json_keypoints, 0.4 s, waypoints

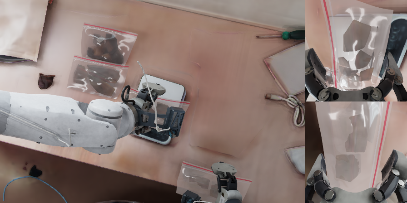R 275 -128 22, 54 37 -75, 81 1 59, 114. L 427 70 51, 51 -36 -78, -84 0 -55, 116. Camera 131 0 1043, 30 8 -95, 25 -97 0
{"right": {"points": [209.8, -172.4, 112.8, 220.9, -128.8, -17.1, 329.3, -127.8, 61.7]}, "left": {"points": [365.6, 112.9, 145.0, 370.3, 70.3, 14.0, 483.7, 69.8, 88.4]}}

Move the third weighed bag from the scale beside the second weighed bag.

{"right": {"points": [209.4, -173.0, 112.8, 237.5, -129.6, -5.0, 312.4, -129.1, 49.5]}, "left": {"points": [365.5, 112.3, 144.4, 386.9, 69.6, 24.4, 466.5, 68.7, 76.8]}}
